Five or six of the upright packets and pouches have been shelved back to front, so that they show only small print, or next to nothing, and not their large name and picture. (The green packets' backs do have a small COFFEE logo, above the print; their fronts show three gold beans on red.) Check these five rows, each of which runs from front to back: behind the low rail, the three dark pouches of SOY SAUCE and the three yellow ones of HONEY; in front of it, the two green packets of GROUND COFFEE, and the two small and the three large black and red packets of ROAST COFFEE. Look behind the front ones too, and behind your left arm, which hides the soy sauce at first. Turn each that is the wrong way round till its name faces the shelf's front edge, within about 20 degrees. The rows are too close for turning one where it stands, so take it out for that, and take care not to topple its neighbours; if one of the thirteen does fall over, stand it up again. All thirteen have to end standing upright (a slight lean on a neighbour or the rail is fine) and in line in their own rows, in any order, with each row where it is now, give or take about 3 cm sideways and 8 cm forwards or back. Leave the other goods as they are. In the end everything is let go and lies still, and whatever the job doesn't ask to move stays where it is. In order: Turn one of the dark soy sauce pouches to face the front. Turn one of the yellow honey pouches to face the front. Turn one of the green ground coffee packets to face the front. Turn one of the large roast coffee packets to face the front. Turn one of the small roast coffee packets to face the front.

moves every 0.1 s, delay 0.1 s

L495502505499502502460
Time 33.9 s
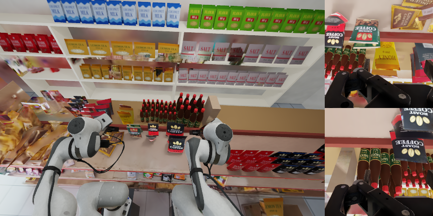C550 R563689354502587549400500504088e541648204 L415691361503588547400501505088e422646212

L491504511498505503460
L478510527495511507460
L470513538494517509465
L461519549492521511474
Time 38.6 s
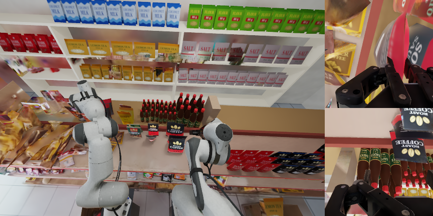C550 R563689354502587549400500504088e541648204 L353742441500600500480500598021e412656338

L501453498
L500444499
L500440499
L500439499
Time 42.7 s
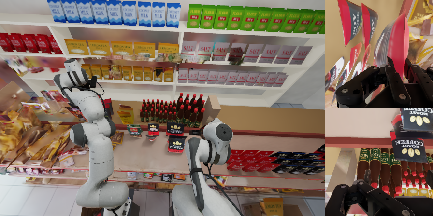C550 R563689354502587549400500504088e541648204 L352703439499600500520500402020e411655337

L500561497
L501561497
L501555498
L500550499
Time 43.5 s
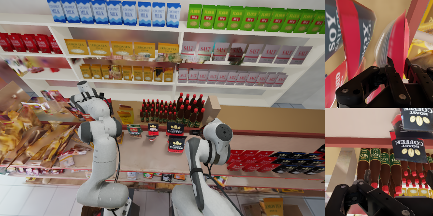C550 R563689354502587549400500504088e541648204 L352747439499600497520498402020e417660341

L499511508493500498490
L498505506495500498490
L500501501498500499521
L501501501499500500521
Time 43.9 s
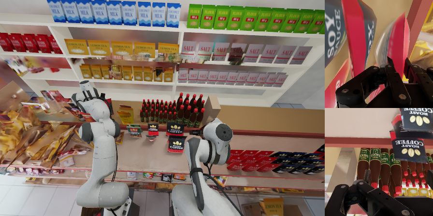C550 R563689354502587549400500504088e541648204 L351750441501599490520490402020e412668345

L500501500500500500521
L501504498499499499513
L501507497
L501505498
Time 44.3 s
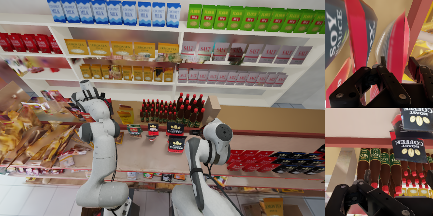C550 R563689354502587549400500504088e541648204 L351749441500600490520490403042e412669345

L501503500
hold
hold
L500494500
L500486501
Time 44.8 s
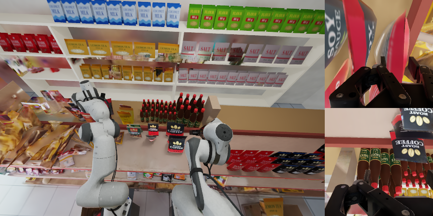C550 R563689354502587549400500504088e541648204 L351749441501600490520490403042e411669345

L501468503
L501456503
L514456503500502500484
L525465503500504500484
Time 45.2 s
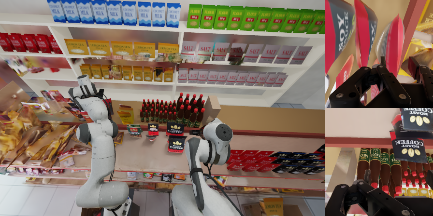C550 R563689354502587549400500504088e541648204 L353733443501600491519491402038e411666343

L547482503501507501488
L560490502502508501500
L569495500503509501500
L569494499503509501500
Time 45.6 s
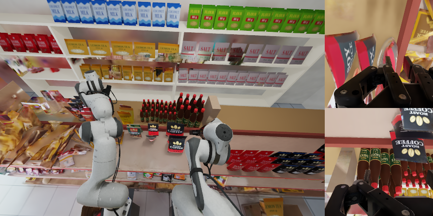C550 R563689354502587549400500504088e541648204 L377727445500600494507494400026e422656338

L568493500503509500500
L569494501503509500500
L562496500503508500500
L555497500502508500500
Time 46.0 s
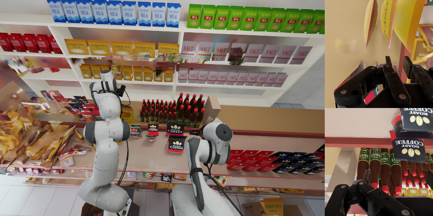C550 R563689354502587549400500504088e541648204 L403724445500600498495498400026e433647331

L536498500502505500500
L522498500501503500500
L507500499
L502501498
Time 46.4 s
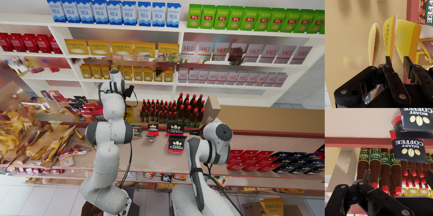C550 R563689354502587549400500504088e541648204 L417723446500600500488500401026e437643328

hold
hold
hold
hold
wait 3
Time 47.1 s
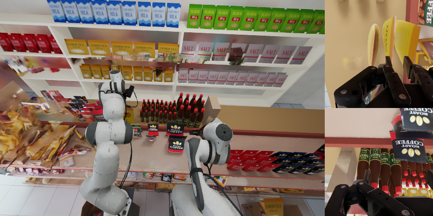C550 R563689354502587549400500504088e541648204 L417723445500600500488500401026e437643327

hold
L499506500500499500500
L499513500500497500500
L499527501
L500535502500498500500
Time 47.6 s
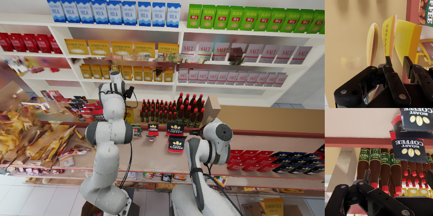C550 R563689354502587549400500504088e541648204 L417727445500600500490500400026e438644328

L500534502
L500526502
L500514501
L500510501
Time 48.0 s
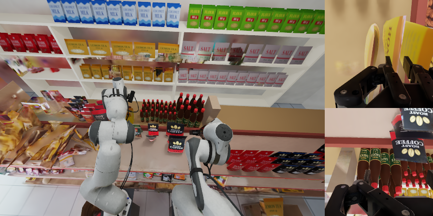C550 R563689354502587549400500504088e541648204 L417740445499600499492499400026e439646330

L500505501501500499475
L500502501500500500475
L500500500500500500478
L500499500500500500487
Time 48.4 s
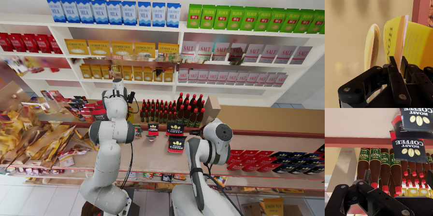C550 R563689354502587549400500504088e541648204 L417741445500600500492500400009e439647330

L500499501500500500495
hold
hold
L500493501
L500488501
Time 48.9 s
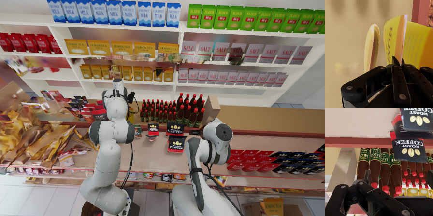C550 R563689354502587549400500504088e541648204 L417741445500600500492500400003e439646330

L500473500
L499462499
L499445499
L499437499
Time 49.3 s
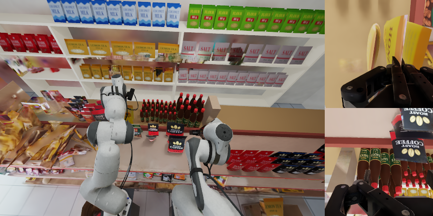C550 R563689354502587549400500504088e541648204 L417726446500600500492500400003e437644328

L499430499
L499427499
L500429500499506500497
L500432500499512500497
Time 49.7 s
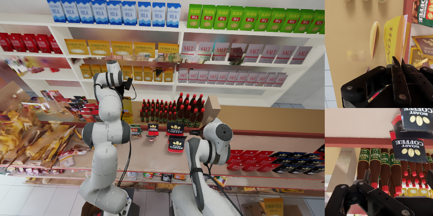C550 R563689354502587549400500504088e541648204 L417696445500600500488500401003e433643327

L500448501500525500497
L500460501501535500497
L501479500501545500497
L501489499500552501497
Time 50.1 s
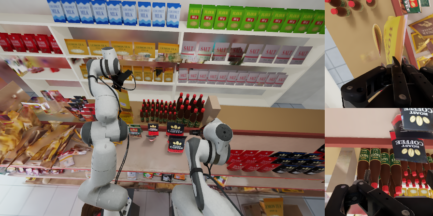C550 R563689354502587549400500504088e541648204 L417680445500600501449501414003e429646331

L501498500500554501497
L500499501500554501497
L499498500500554501497
L500498500500554501497
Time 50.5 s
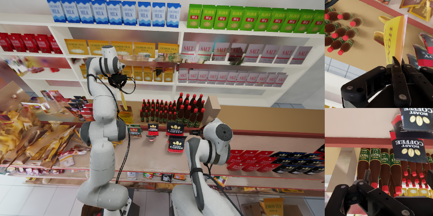C550 R563689354502587549400500504088e541648204 L418679445499600501401500486003e427647332

L501498500500554500497
L501499500500554500497
L500499500500554501497
L500500500500555501497
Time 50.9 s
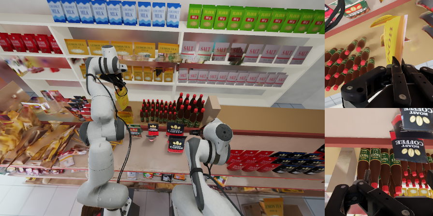C550 R563689354502587549400500504088e541648204 L418678445500600501422499562003e426647332

L501499500500554501497
L500499501500554500497
L500499501501545501497
L500499501501537500497e498499499
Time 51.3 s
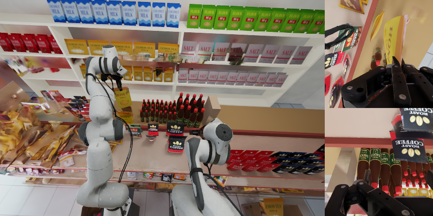C550 R563689354502587549400500504088e541648204 L419678445500600501486499599003e425648333

L500499500500523500497
L500499499500512500497
L500499500500505500497
hold
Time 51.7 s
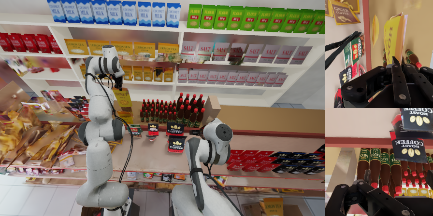C550 R563689354502587549400500504088e541648204 L419678445500600501510499600003e425647332

hold
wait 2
L501506501
L501513501499500500497
L501530502
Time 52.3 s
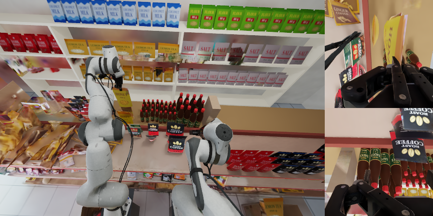C550 R563689354502587549400500504088e541648204 L419681445500600500509499600003e425646332

L501541501498500500497
L501559500
L500568499
L500572500
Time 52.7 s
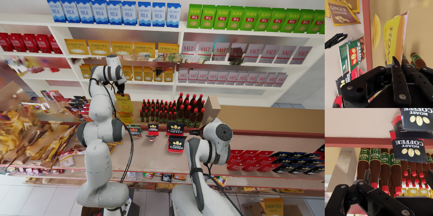C550 R563689354502587549400500504088e541648204 L419703446500600498509502600003e426644329

L500570498
L500559499
L500553500
L500541500
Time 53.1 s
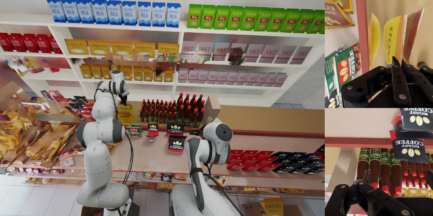C550 R563689354502587549400500504088e541648204 L419730446500600498509502600003e426643328

L500535500
L500523499
L500516500
L500507500
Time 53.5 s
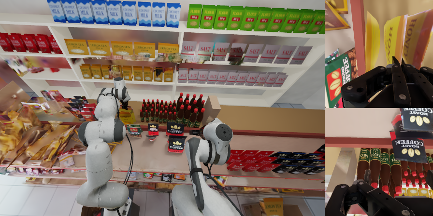C550 R563689354502587549400500504088e541648204 L419741446500600499509501600003e427645330

L500502500
L500501499500500500521
L500502498500500500521
L500502498500500500519
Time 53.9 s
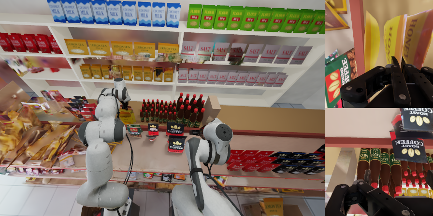C550 R563689354502587549400500504088e541648204 L419741446500600499510501600014e427645330

L500502498500500500510
L500502499
L500502499
hold
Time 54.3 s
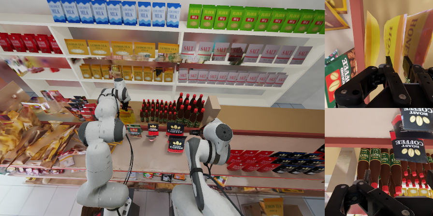C550 R563689354502587549400500504088e541648204 L419742445500600499510501600025e427645330

hold
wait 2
L500494500
L500487500
L500471499
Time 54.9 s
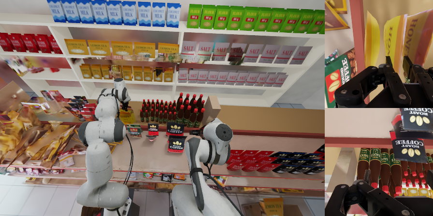C550 R563689354502587549400500504088e541648204 L419740445500600499510501600025e427644330

L501461497
L506463487501499500500
L511472476
L521488458503498500500
